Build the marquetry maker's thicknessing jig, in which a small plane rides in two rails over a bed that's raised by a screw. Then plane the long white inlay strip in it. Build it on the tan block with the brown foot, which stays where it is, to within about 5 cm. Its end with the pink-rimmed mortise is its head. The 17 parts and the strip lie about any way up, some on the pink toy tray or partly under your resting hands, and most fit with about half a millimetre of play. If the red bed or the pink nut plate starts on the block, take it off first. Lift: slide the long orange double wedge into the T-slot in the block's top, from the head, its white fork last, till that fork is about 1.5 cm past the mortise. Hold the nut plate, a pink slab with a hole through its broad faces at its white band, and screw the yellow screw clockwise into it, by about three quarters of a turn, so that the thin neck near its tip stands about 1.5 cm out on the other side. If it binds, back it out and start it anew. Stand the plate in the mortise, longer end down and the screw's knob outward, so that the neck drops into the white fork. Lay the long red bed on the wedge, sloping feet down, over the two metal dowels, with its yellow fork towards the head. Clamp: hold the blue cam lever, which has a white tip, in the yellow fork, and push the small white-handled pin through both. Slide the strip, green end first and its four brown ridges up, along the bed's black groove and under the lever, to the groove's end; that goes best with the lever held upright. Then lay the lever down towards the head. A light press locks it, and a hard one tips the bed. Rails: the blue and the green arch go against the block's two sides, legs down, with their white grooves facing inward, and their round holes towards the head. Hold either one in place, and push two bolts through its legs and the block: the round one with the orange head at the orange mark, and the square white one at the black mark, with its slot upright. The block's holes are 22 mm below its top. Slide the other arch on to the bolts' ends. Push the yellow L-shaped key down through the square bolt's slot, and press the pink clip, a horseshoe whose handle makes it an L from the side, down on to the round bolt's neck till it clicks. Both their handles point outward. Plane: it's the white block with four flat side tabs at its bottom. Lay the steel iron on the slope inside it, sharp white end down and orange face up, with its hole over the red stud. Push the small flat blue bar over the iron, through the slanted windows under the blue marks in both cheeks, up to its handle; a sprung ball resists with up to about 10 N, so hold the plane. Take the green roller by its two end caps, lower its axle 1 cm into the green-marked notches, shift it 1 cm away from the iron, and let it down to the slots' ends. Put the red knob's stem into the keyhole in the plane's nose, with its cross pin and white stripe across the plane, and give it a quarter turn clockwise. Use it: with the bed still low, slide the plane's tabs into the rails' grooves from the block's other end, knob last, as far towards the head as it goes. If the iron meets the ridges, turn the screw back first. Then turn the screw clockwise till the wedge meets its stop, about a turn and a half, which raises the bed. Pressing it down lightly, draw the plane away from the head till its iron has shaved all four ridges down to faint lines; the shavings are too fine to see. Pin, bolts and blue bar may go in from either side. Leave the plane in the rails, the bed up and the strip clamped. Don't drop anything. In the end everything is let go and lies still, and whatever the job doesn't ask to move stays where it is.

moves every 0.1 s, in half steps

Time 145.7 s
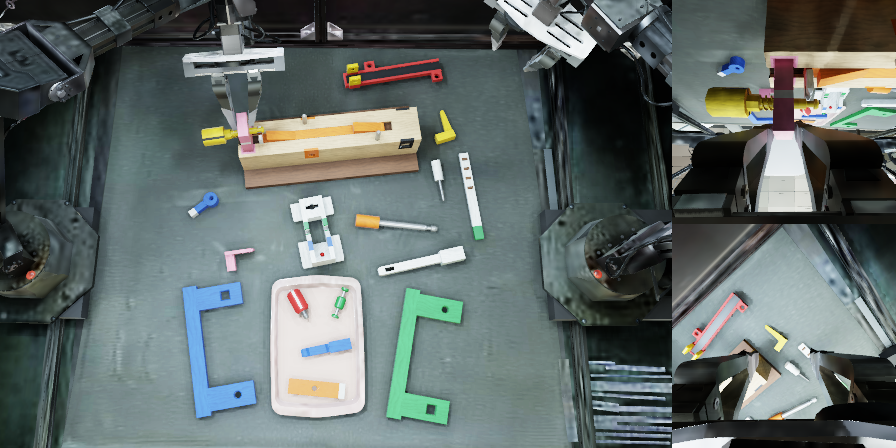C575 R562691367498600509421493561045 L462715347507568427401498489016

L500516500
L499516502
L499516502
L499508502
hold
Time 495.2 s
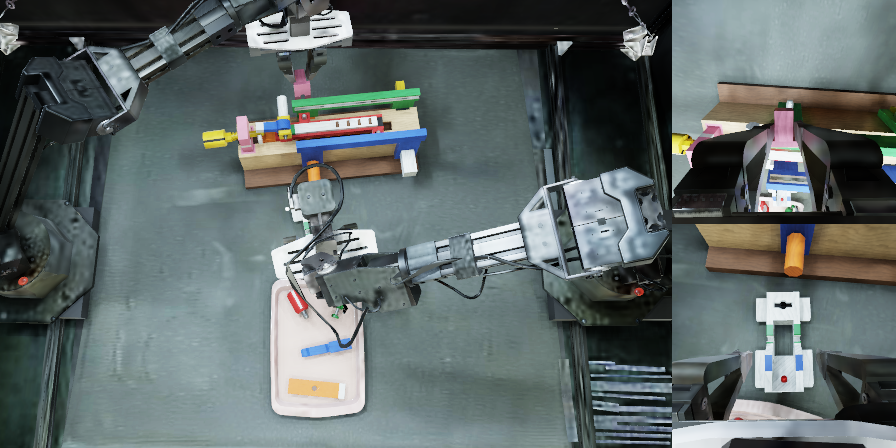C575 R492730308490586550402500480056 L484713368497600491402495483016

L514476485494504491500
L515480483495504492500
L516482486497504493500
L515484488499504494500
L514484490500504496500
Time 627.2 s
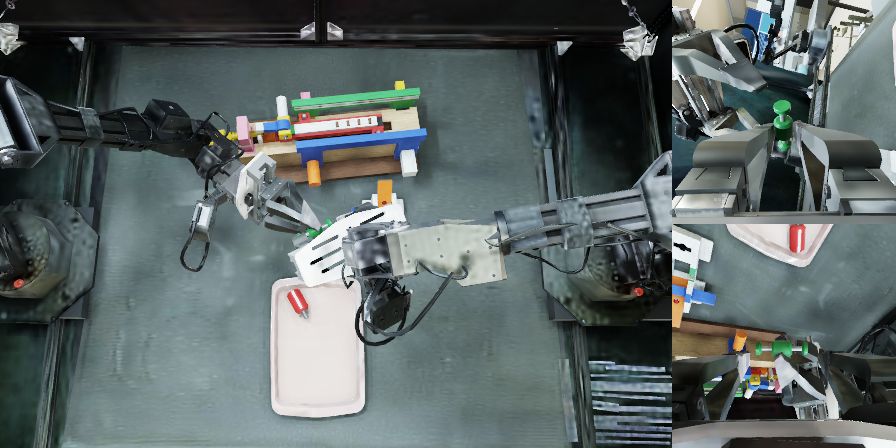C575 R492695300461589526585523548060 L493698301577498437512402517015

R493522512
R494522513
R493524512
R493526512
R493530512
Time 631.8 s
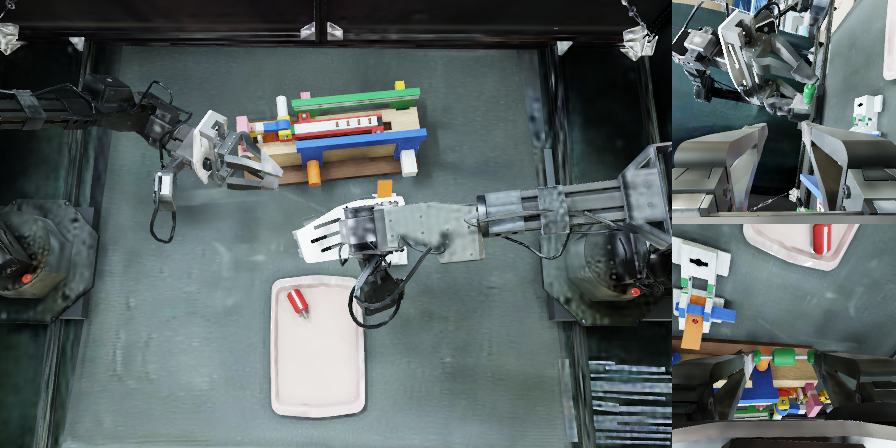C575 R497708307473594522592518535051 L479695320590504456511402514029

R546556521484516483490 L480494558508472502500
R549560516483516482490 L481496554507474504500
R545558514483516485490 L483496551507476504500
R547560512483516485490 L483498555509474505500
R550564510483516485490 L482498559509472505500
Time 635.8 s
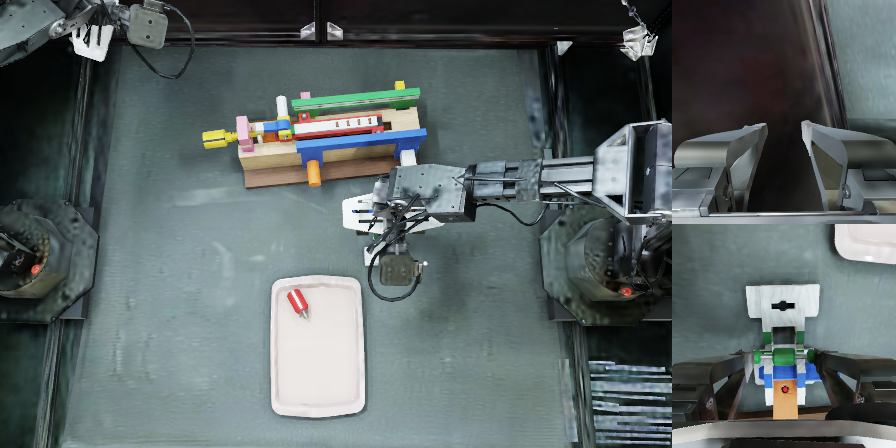C575 R520736313500600500600500502051 L417696393514577562526437573029

L476488459463482507500
L484488453461486506500
L494488445459490505500
L502488440458494503500
L504490460471498501500
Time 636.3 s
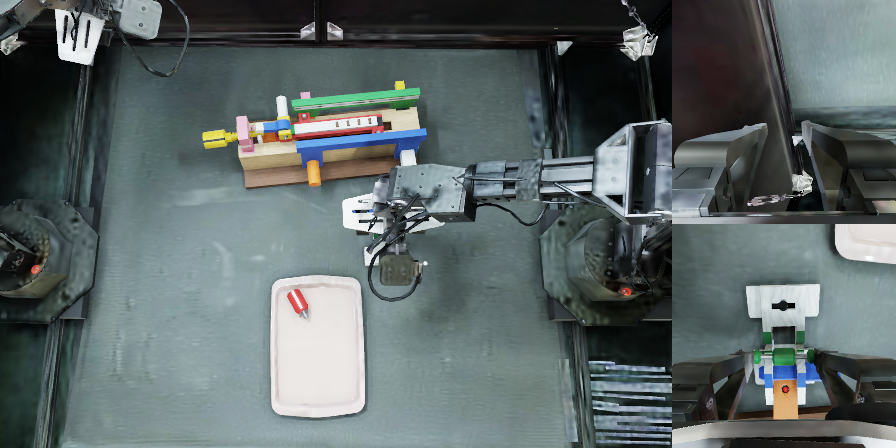C575 R520736313500600500600500502051 L414694381505593537519463591029

L507490466476500501500
L506490468477502502500
L506490468477502502500
L507488474482504503500
L506492487490504501500
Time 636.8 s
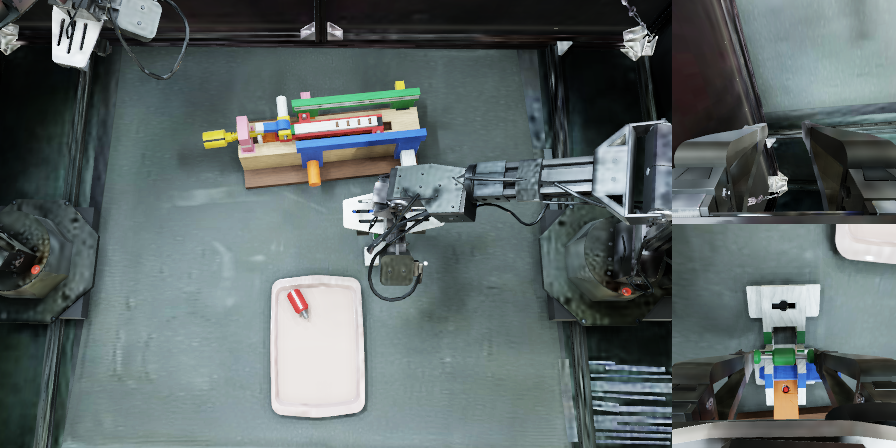C575 R520737313500600500600500502051 L415693373505598521519478596029

L505492489490504501500
L504494490490502501500
L502494489490502501500
L502494489490502501500
L502492489490502501500
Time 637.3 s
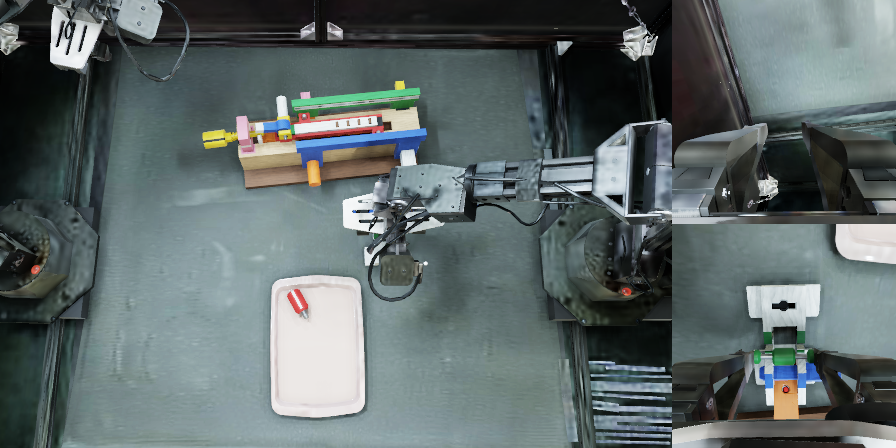C575 R520737313500600500600500502051 L415692370505599513519486597029

L502492489490502501500
L500494496493502500500
L501496503
L500496507
L499496509
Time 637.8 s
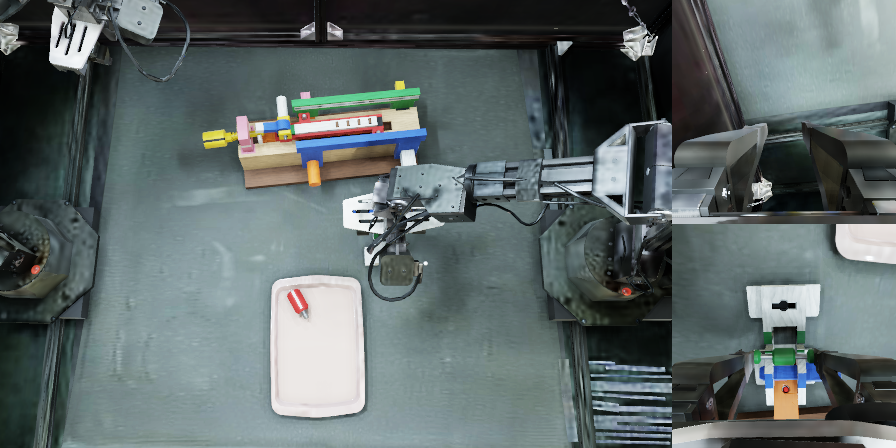C575 R520737313500600500600500502051 L416692368505599509519490598029

L498496508
L498496508
L498496508
L498496508
L498496508
L498496508
L499496506
L497498505
L496498502
L496498502
L496498502
L496498502
L496498502
L498498503
L498498503
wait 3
R499506497
R499512497498498499490
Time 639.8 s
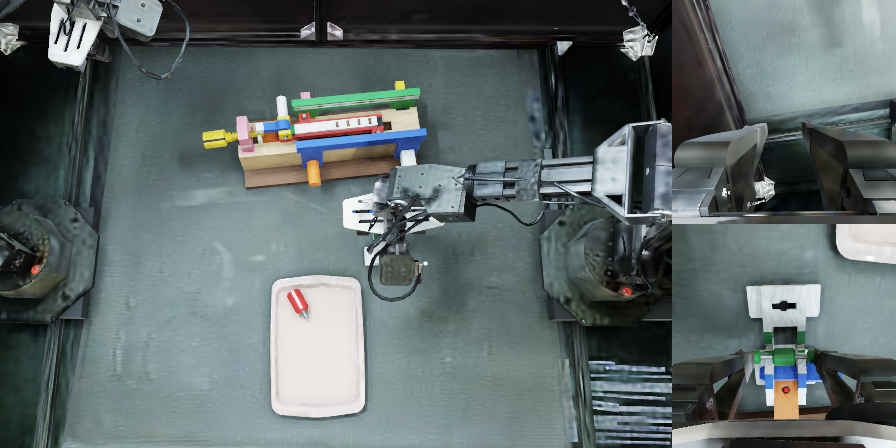C575 R520737313500600500600500502051 L416691369505599509520490597029

R498512499
R499512497
R498514499
R501512498
R501508498
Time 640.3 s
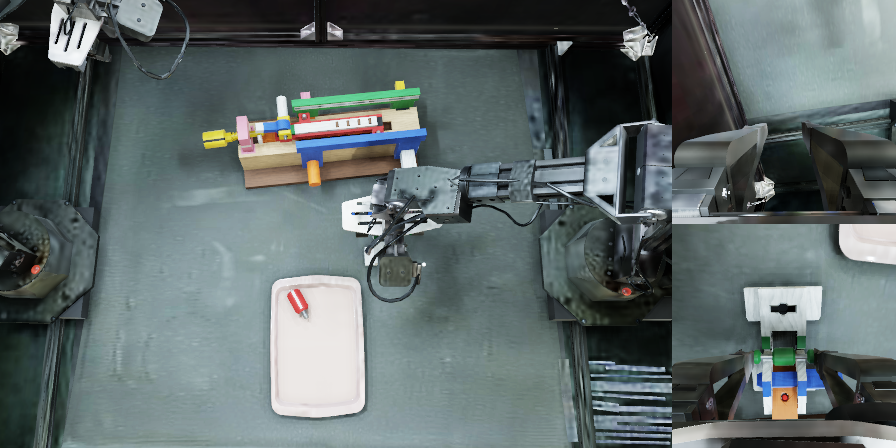C575 R520739313500600500600500503051 L416692369505599509520490597029

hold
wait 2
R501504498
R500506500
R500508500
R500508500
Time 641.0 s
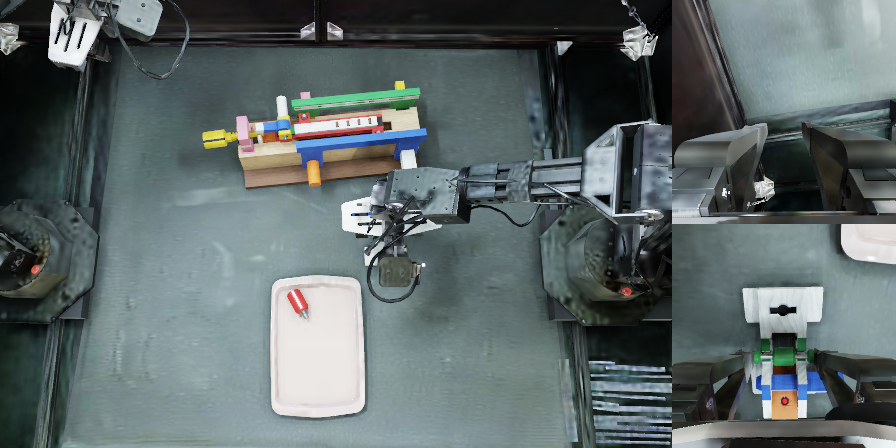C575 R520741313501600499600499503051 L416692369505599509520490597029

R500508500
R500508500
R500508500
R501508498
R500510500
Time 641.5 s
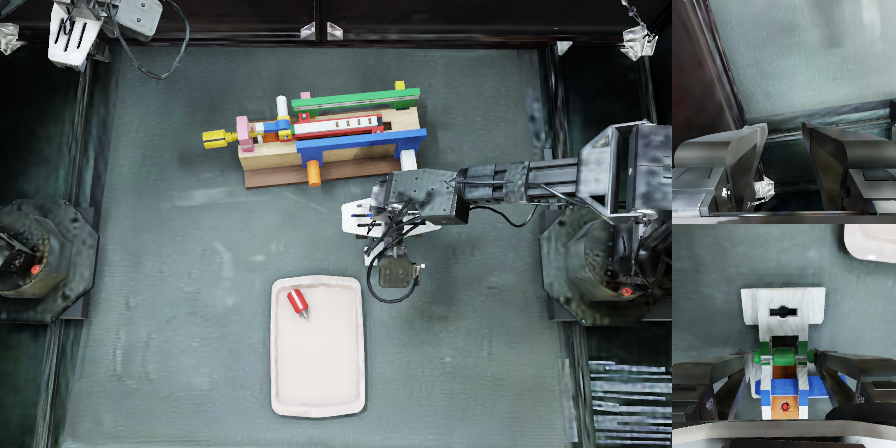C575 R520742313501600499600499503051 L416692369505599509520490597029

R500510500
R500508500
R500508500
R500504500
R501504498
R501504498
R501504498
R501504498
R501504498
R500504500
R500504500
R500504500
R500504500
R500504500
R500504500
R500504500
R499502497
R500500496
R501500494
R501498491
R502498489
R503500488
R501498484
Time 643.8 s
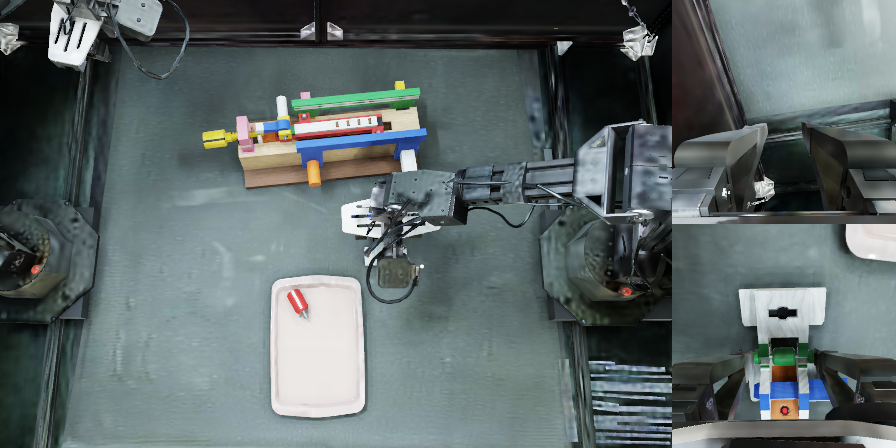C575 R520743313500600499600500502051 L416692369505599509520490597029

R499498483
R500498481
R499498478
R501498479
R500498481
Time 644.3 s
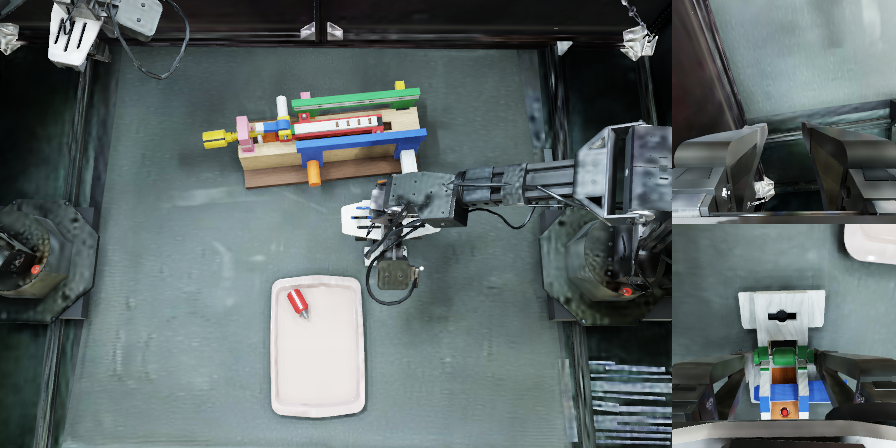C575 R520743313500600500600500502051 L416692369505599509520490597029

R499498483
R501498484
R501498484
R501498484
R501498484
R502498482
R501498484
R501498484
R501498484
R501498484
R501498484
R499498486
R500498488
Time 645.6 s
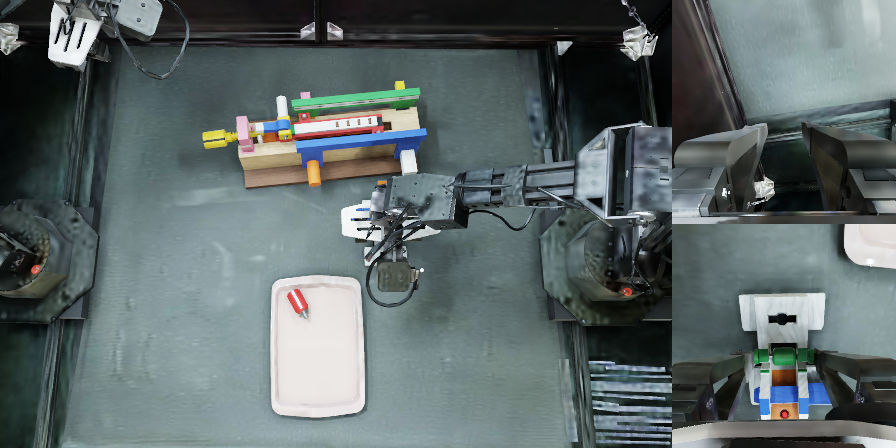C575 R520743312500600500600500502051 L416692369505599509520490597029

R500498488
R500498488
R502500489
R502500489
R502500489
R500498488
R500498488
R501498491
R500498493
R499498494
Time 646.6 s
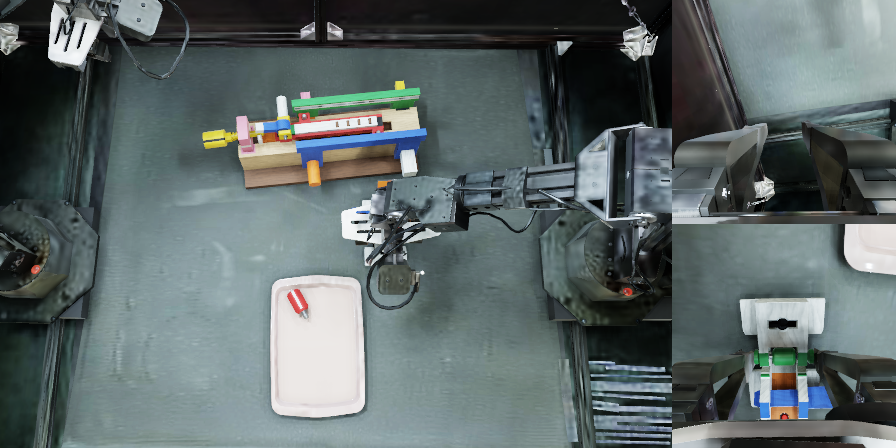C575 R520743310501600499600499503051 L416692369505599509520490597029

R500498496
hold
R496496507
R496496507
R496496507
R496496507
R496496507
R498500503500500500490
R499502502
R499506502
R499508502
R499510502
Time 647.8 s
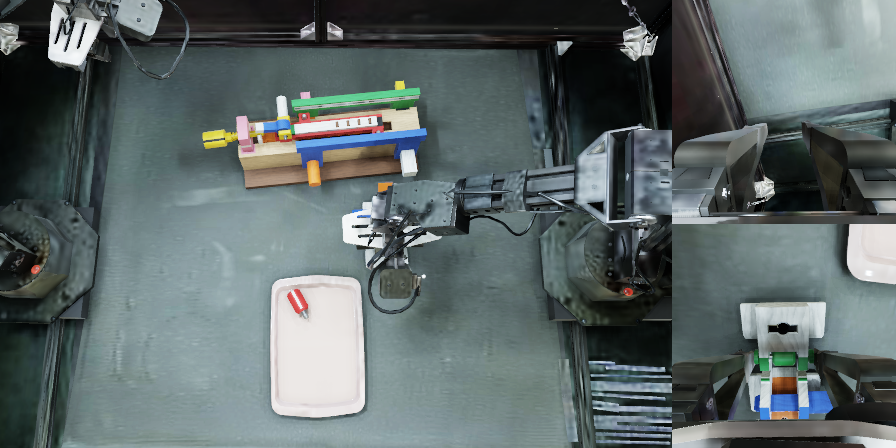C575 R520744309501600499600499503051 L416692369505599509520490597029

R502514501
R503512502
R503510502
R503508502
R503508502
R503506502
R504506500
R504506500
R504506500
R504506500
R504506500
R503504502
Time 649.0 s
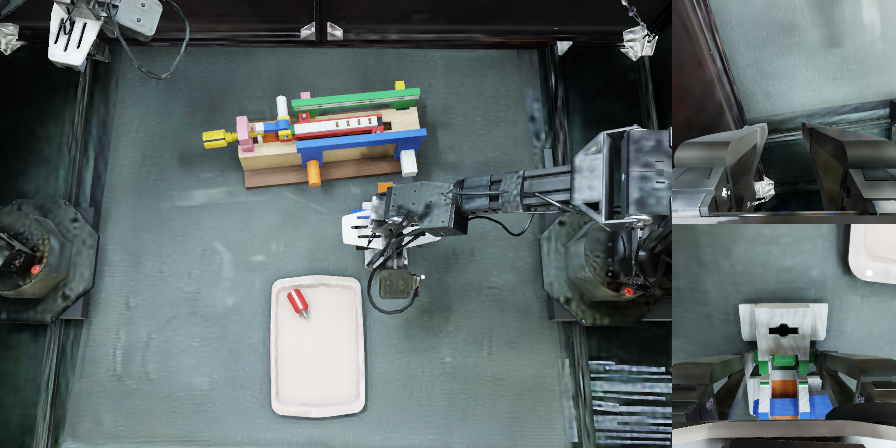C575 R520745309501600499600499503051 L416692369505599509520490597029

R503504502
hold
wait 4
R501502503500498500514
R502502501500498500511
R502502501500498500510
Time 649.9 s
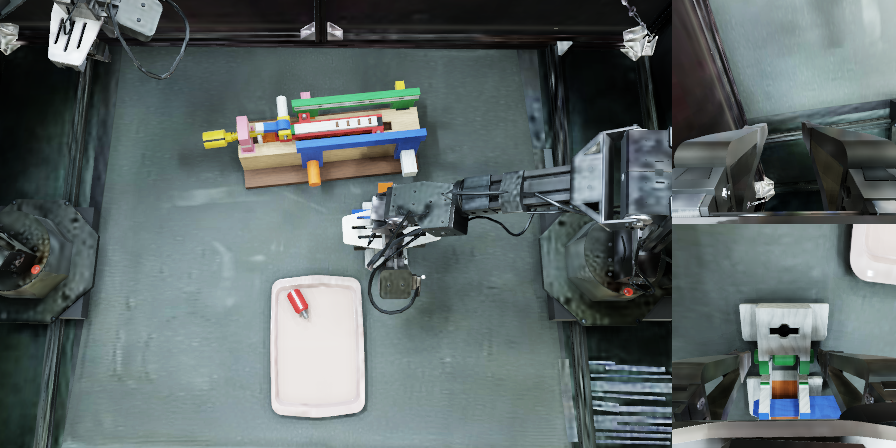C575 R520745309501600499600499504059 L416692369505599509520490597029

hold
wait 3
R500478500
R500456500
R500434500500502500500
R490414501
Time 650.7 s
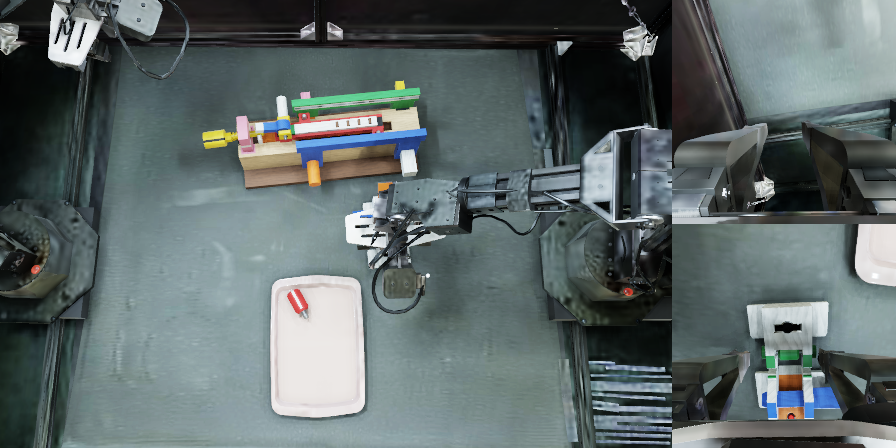C575 R522740309504600499600496505060 L416692369505599509520490597029

R476426497500518504500
R466442493498536503500
R460458492497544501500
R460466489496544500500
R461476488494544499500
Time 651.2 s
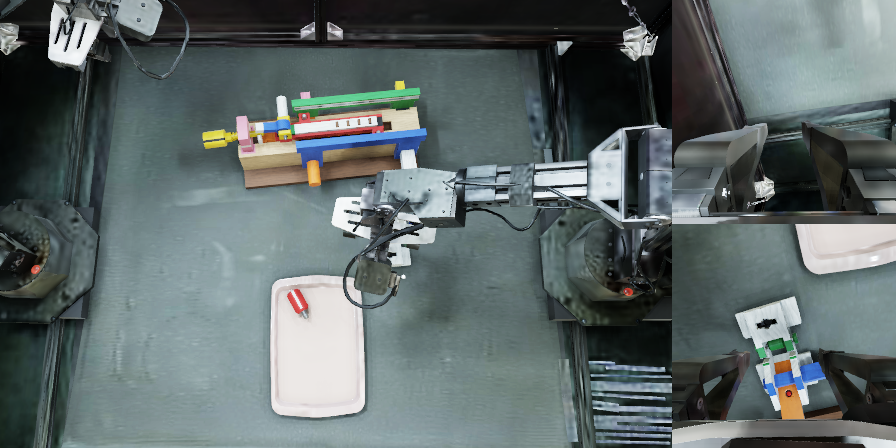C575 R517732308505600496597494477060 L416692369505599509520490597029

R462480486495544497500
R462478486495544497500
R463478484495544497500
R462480481495544497500
R462480481496544495500
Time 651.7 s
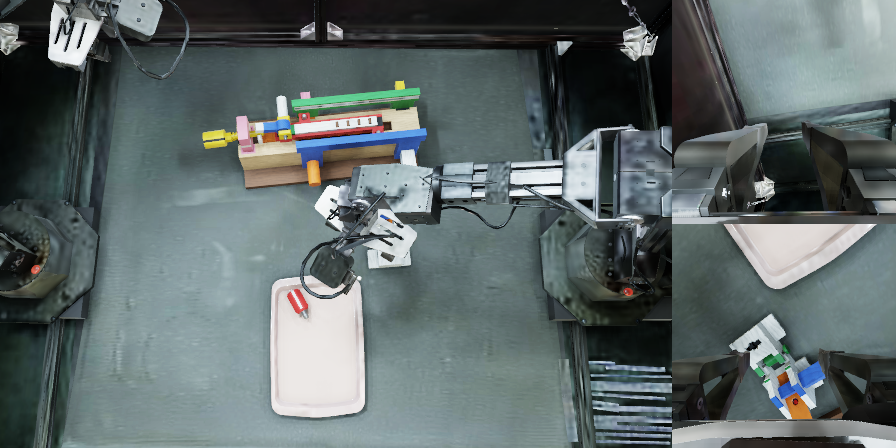C575 R511730305508599490582488444060 L416692369505599509520490597029

R460482480496542495500
R460480480496542495500
R460480480496542495500
R461480479494542494500
R461480479494542494480
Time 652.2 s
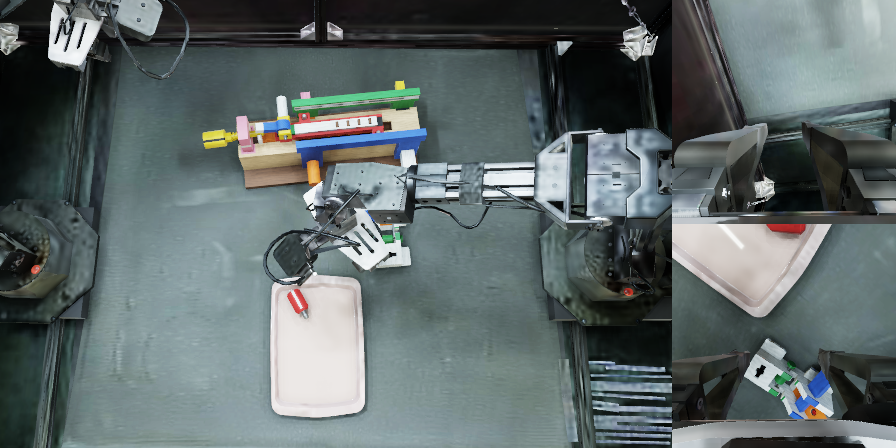C575 R506730302511598484557481420056 L416692369505599509520490597029

R463482480497542493480
R463482480497542493489
R464482478498542492500
R464482478498542492500
R464482478498542492500
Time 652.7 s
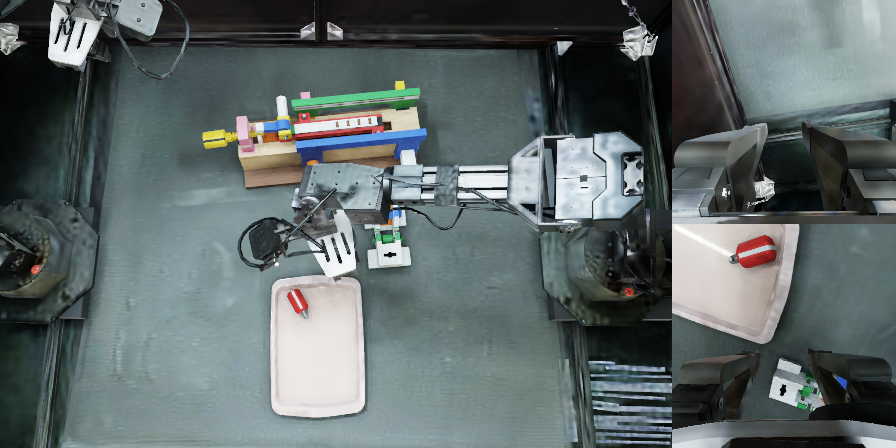C575 R500730298515597479524476406041 L416692369505599509520490597029

R463482477496542491500
R464482478496542491500
R464482478498540492500
R464484478499540490500
R466484479499540490500
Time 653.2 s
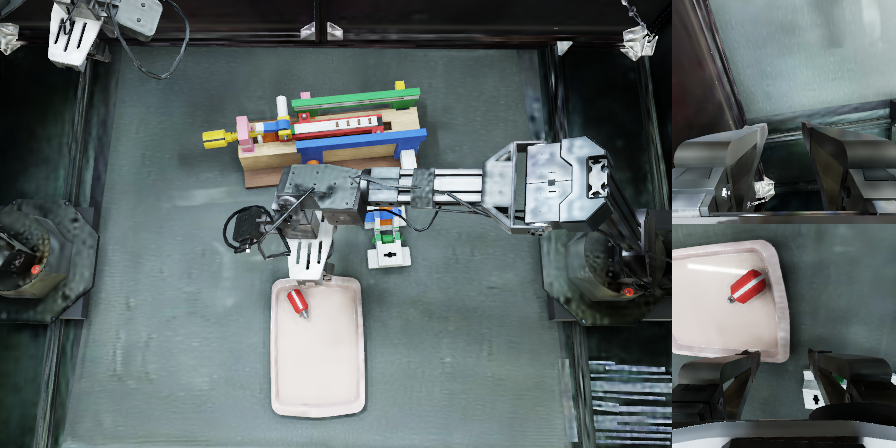C575 R495730295518595473489474404041 L416692369505599509520490597029

R467484477497540489500
R467484477498540487500
R469486478500540488500
R469486478501538487500
R468486476501538487500
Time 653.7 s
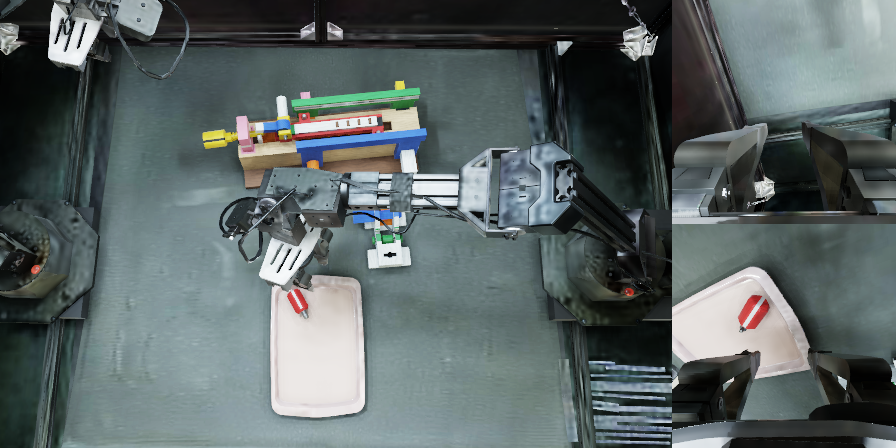C575 R491732291522592467455479413041 L416692369505599509520490597029

R470486477501538487500
R471486478501538487500
R473488479501538487500
R473488479501536487500
R477486484500524493500
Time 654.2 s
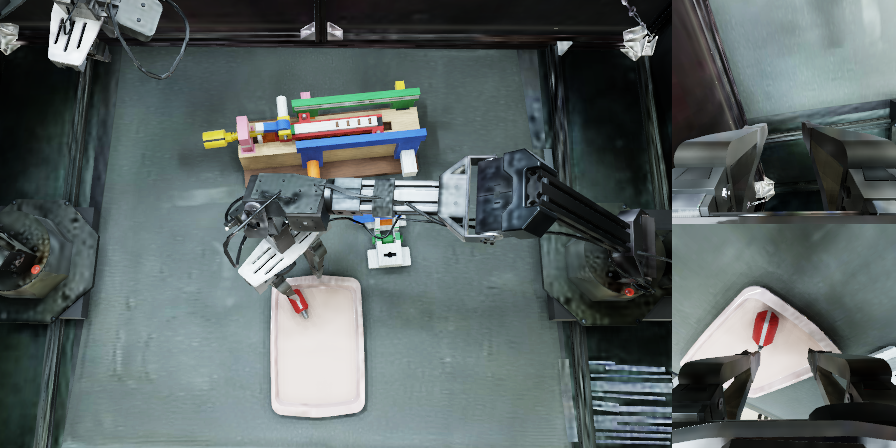C575 R487734287525589461429490431041 L416692369505599509520490597029

R481484486500520493500
R481482486502520492500
R481484486502522492500
R482486484502524492500
R480484483504524490500
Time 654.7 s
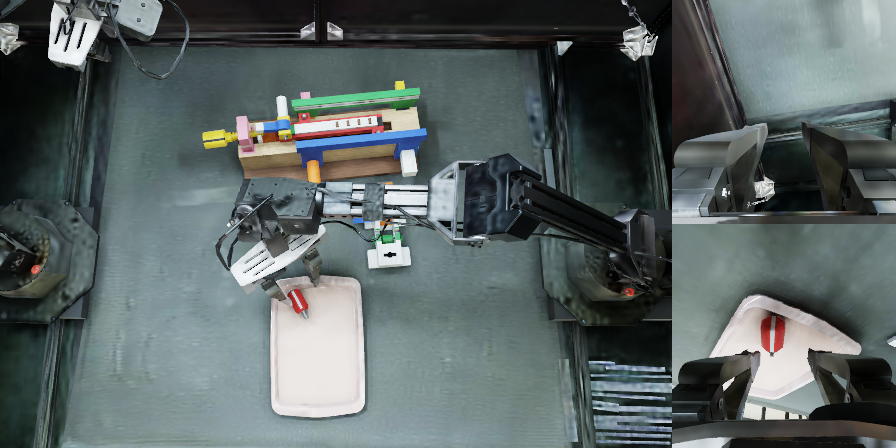C575 R485736284527587458416499445041 L416692369505599509520490597029

R482482487501518494500
R486478492500508500500
R489476495
R488476497
R488476497500500507500
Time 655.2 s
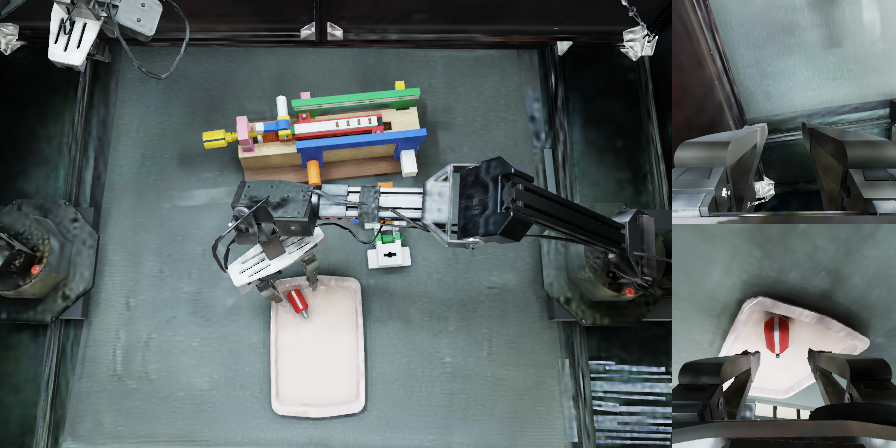C575 R485737283528586457414503450041 L416692369505599509520490597029

R489478498501500506500
R489476498
R489476495501500506500
R489476495500500507500
R490478496501500506500
R490476496501500506500
R490478496
R490478496501500506500
R490478496501500506500
R490478496501500506500
R490478496501500506500
R490478496501500506500
R489478498501500506500
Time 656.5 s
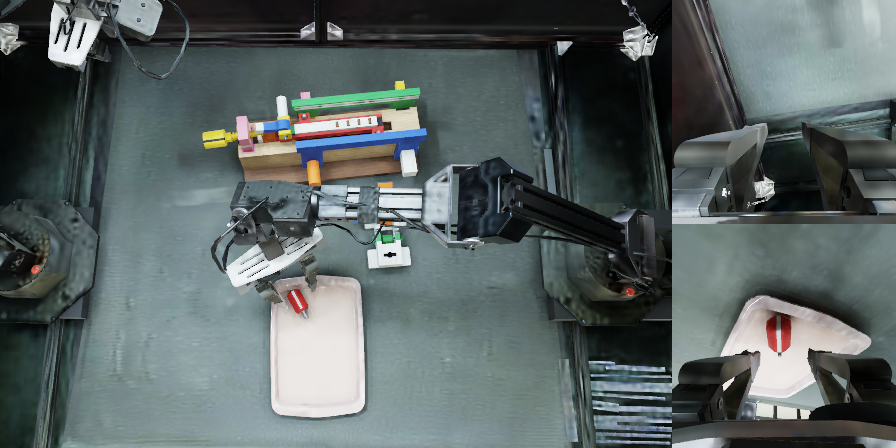C575 R484736283528586457414503450041 L416692369505599509520490597029

R493482500
R496484500
R496486500
R496486500
R496486500
R497488501
R496488500
R497488501
R496488500
R497486501
R497488501
R496486500
R497486501
R497488501
R497488501
R497488501
R497488501
R497488501
R498490499
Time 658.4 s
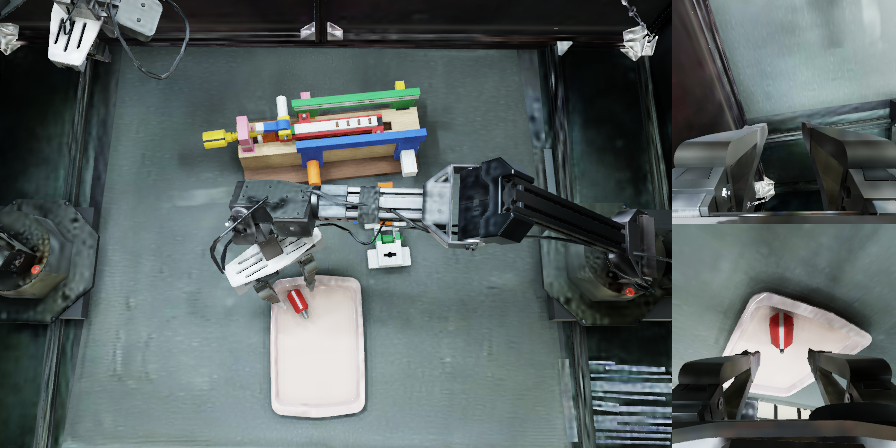C575 R484735283527586458414502450041 L416692369505599509520490597029

R498494499
R498496499
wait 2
R500512496
R501524494
R505532491
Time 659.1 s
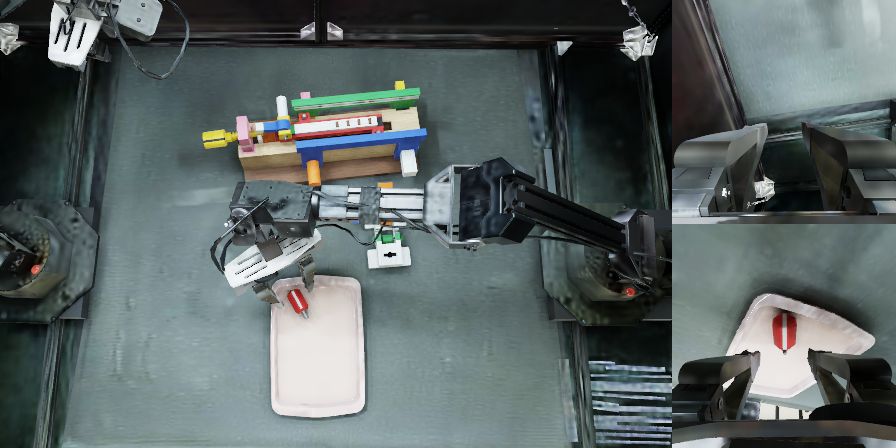C575 R483736283525587458413501450041 L416692369505599509520490597029

R507530493
R508528495
R509528496
R509530496
R508530495
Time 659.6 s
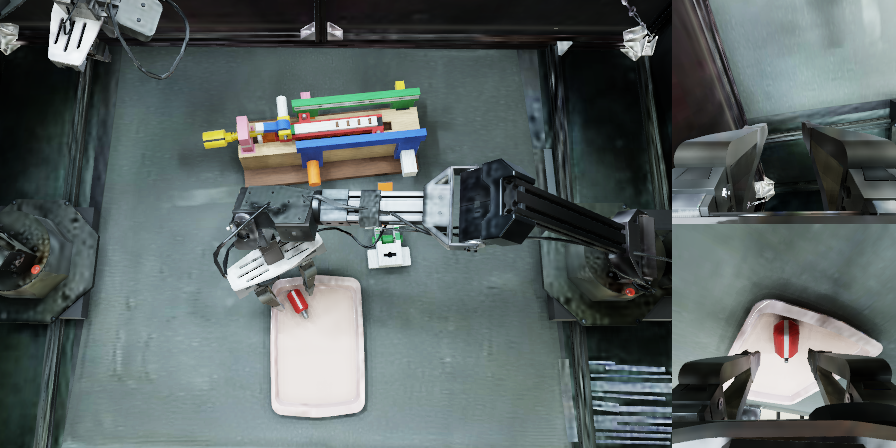C575 R483738282524587458413500451041 L416692369505599509520490597029

R509534496
R510536495
R511530497
R513528498
R513526498
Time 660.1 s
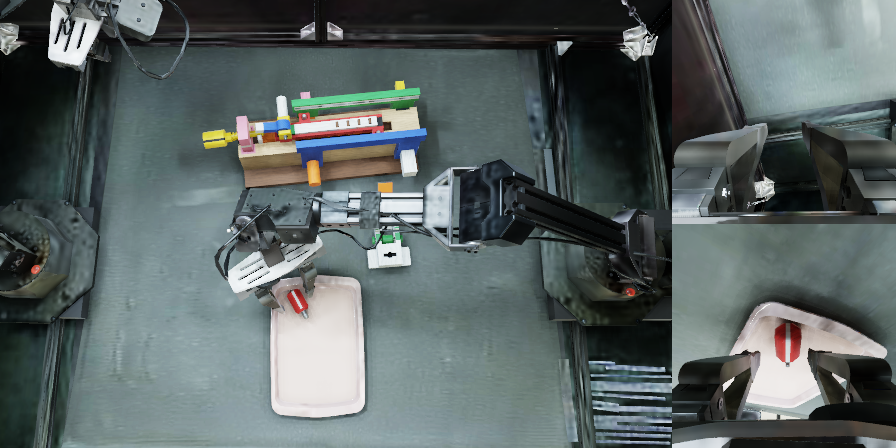C575 R483740281524587458413500451041 L416692369505599509520490597029

R511526497
R510524499
R510524499
R510524499
R510524499
R510524499
R510522499
R510522499
R510522499
R510522499
R507516500
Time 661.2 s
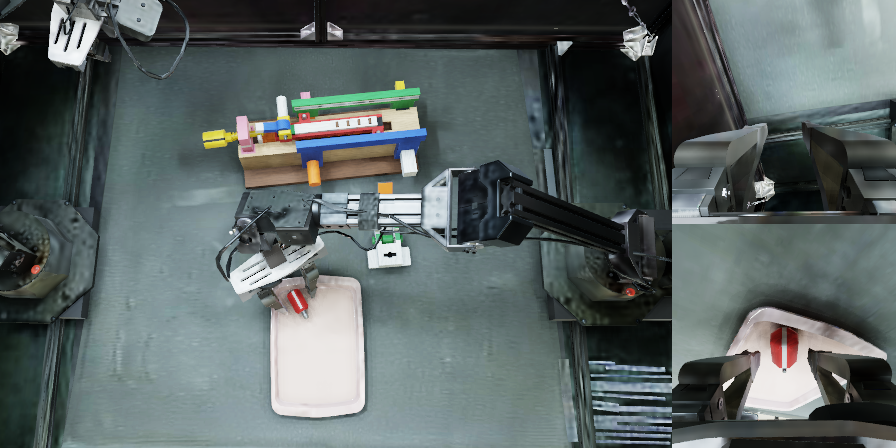C575 R484742281525587458413501450041 L416692369505599509520490597029

R504510498
R503506499
R501506498
R501506498
R501506498
R500504500
R500504500
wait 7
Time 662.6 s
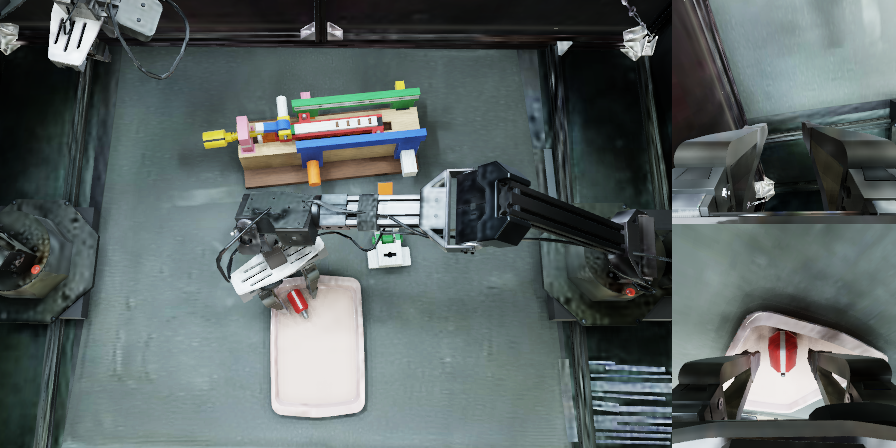C575 R484743281526587458413502450041 L416692369505599509520490597029

R500498500499500502460
R500498500499500502460
R500500500499502502473
R502500501500502500477
R502498501500500500477
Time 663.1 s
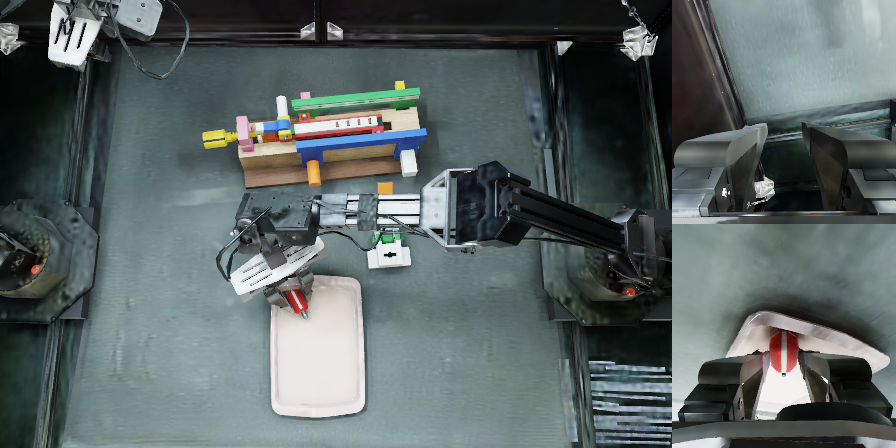C575 R484743281526587457413501450023 L416692369505599509520490597029

R502498501500500500477
R503476502
R503454502
R495444516508500514490
R486434531514500530490
R485436543518496539490
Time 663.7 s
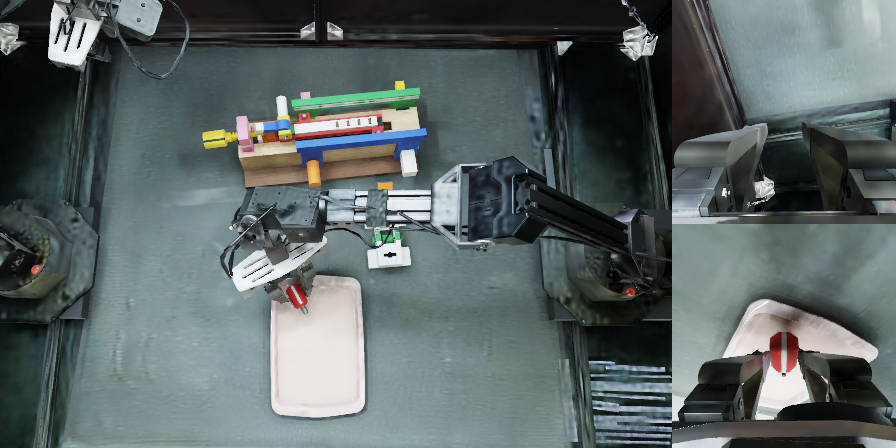C575 R484737283519590461414496449023 L416692369505599509520490597029

R491440549521494541490
R501444552523494540490
R504442554521494539490
R510444553518494535490
R512444552519494533490
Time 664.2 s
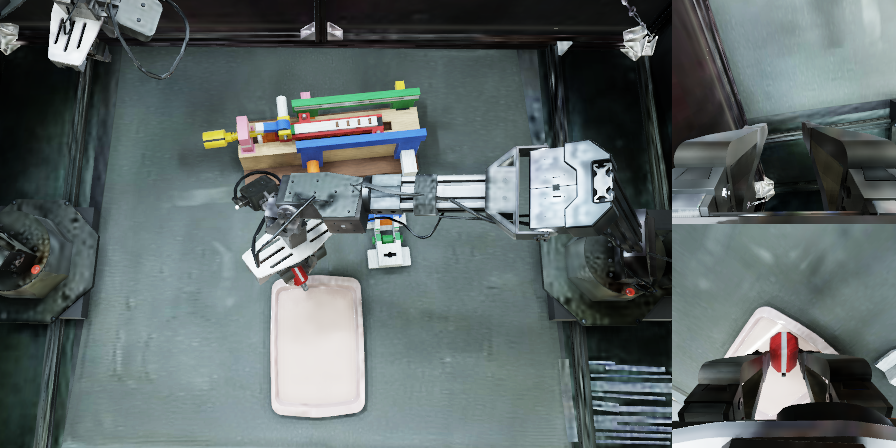C575 R484728292496597475421482441023 L416692369505599509520490597029

R513452543516494527490
R513460536515494521490
R513468529511496516490
R511472528510498514490
R511472528510498514490
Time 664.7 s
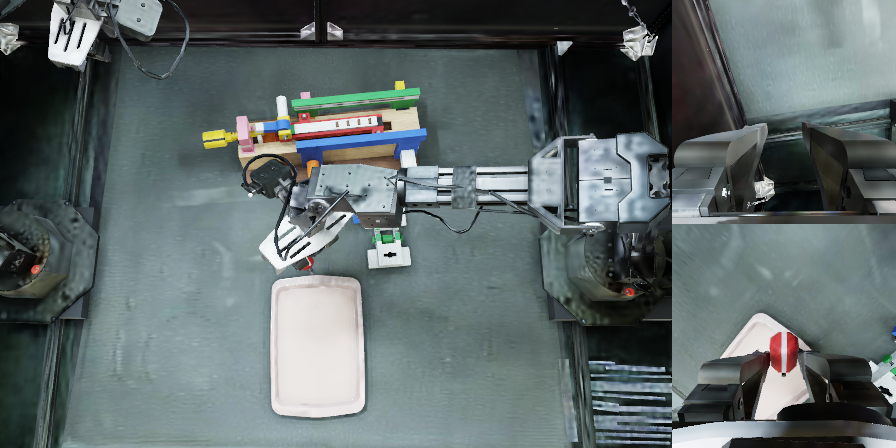C575 R486722296485597483427477435023 L416692369505599509520490597029

R512474526510498514490
R512476526509498515490
R512476526509496515490
R512476526509496512490
R512478526509498512490
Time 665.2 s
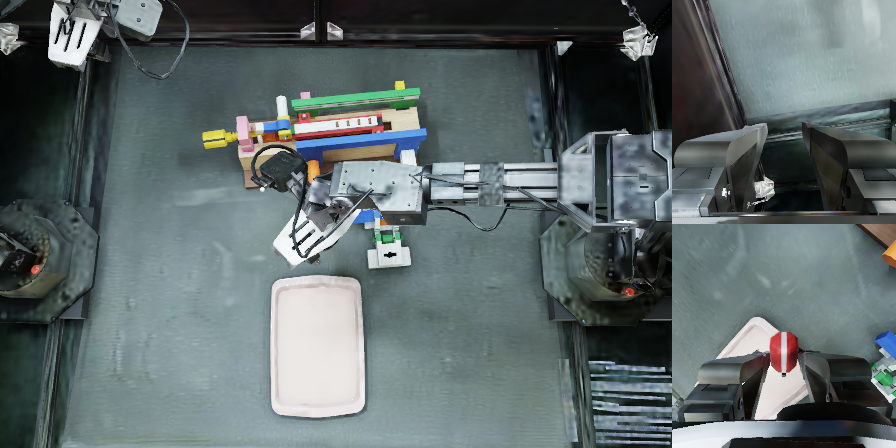C575 R489719299477597488432475431023 L416692369505599509520490597029

R514480527509498512490
R513480525510496514490
R513482525512496512490
R514482523510496511490
R514484523509496512490
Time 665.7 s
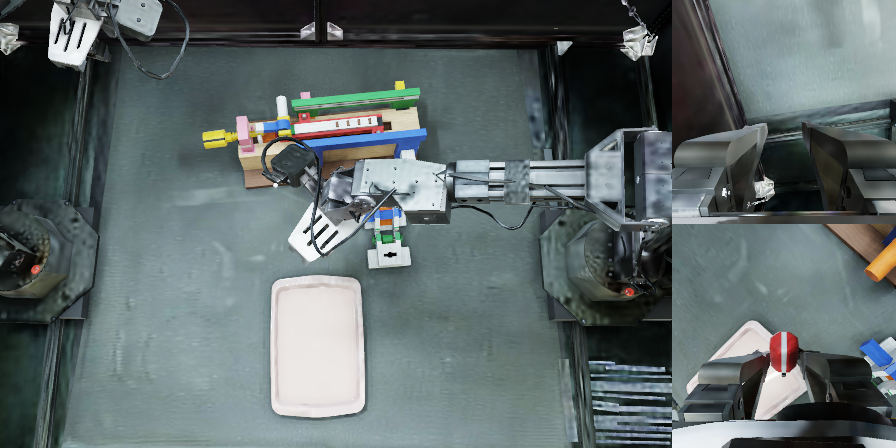C575 R491716302470595493437475427023 L416692369505599509520490597029

R513484525510498514490
R515486526510498514490
R516488524512496512490
R514488523510496511490
R514490523510496511490
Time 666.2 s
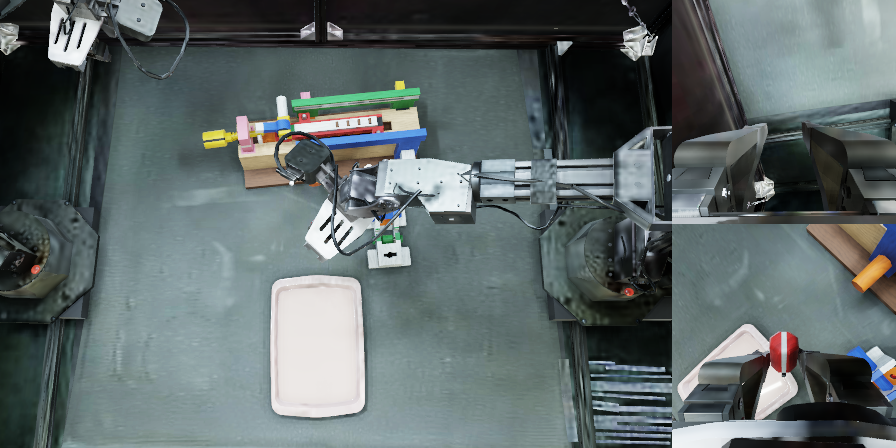C575 R494714305462593498442475422023 L416692369505599509520490597029

R516490524512496512490
R516492524512496512490
R515494521512494512490
R515496521512496512490
R517496522512496512490
